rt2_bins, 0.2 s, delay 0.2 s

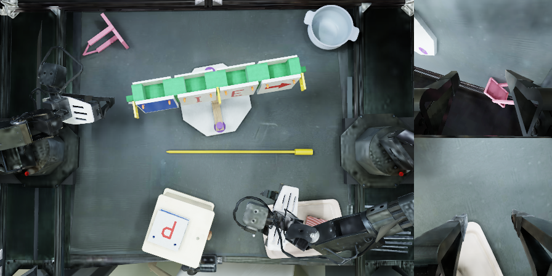R -140 -140 83, 15 38 -91, 97 -25 5, 47. L 135 279 103, 46 -41 -78, 16 91 -38, 62. Camera 4 -9 862, 4 1 -100, 0 -100 -1

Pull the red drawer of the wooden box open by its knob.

0 101 153 129 158 128 122 56 128 128 128 128 128 128 0
